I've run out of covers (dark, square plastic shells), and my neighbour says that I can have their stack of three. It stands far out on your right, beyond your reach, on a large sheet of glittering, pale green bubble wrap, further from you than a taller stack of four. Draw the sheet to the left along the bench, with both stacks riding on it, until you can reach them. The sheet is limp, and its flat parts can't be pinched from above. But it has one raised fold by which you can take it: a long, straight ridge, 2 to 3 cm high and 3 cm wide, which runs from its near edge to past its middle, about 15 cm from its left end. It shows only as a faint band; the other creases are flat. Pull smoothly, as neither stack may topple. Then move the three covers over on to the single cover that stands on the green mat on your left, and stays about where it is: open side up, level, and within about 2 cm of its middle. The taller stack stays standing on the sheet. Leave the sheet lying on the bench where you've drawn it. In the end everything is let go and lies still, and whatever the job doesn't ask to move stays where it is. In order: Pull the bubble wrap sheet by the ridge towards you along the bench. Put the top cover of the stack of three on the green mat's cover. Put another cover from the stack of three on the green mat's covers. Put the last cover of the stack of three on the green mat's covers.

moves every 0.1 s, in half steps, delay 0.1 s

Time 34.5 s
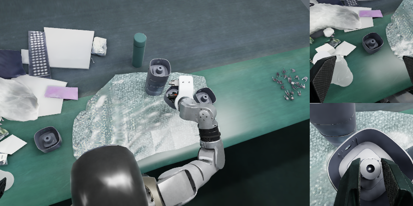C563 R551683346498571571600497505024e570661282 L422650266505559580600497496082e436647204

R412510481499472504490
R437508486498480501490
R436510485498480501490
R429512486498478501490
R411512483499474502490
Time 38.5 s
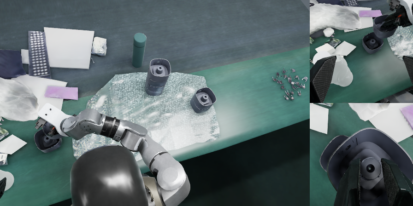C563 R441694315440574531545499589024e510657295 L422650266505559580600497496082e436647204

R460504474502490499490
R463502470502490501490
R471502477502492499490
R473500478502492501490
R476498481502492499490
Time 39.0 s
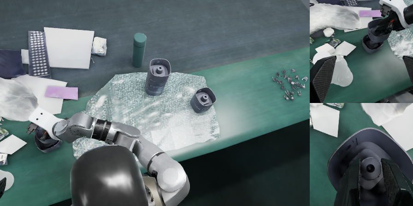C563 R436694312439574528542499591024e506654293 L422650266505559580600497496082e436647204

R478500481502492501490
R480500482504494499490
R480500482504494501490
R480498482504492501490
R482498482502492501490
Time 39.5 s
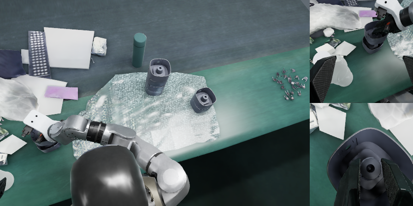C563 R433695310438574527539500592024e503653291 L422650266505559580600497496082e436647204

R489498488504494499490
R491498489
R489496486504494501490
R491496487
R489496486
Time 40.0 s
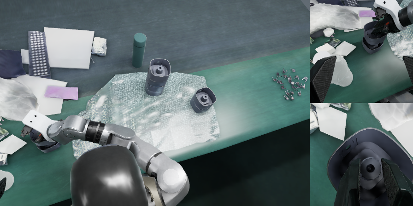C563 R432695309438574526539499592024e502652291 L422650266505559580600497496082e436647204

R491496487
R497498497
hold
hold
R500512500
R500526500
